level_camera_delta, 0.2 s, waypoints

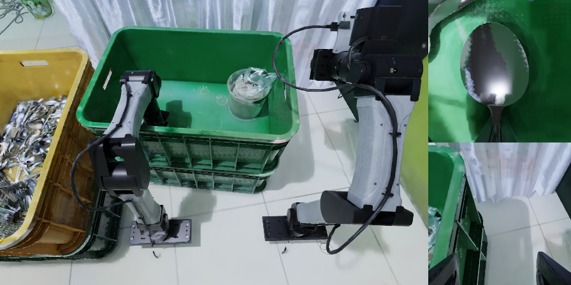R 273 419 459, 4 62 78, 100 0 -5, 59. L -200 686 400, 2 99 -12, 30 11 95, 4. Camera 941, -2 87 48, 100 2 0

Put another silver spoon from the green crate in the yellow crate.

R500500500500500500501 L502463497511498502496
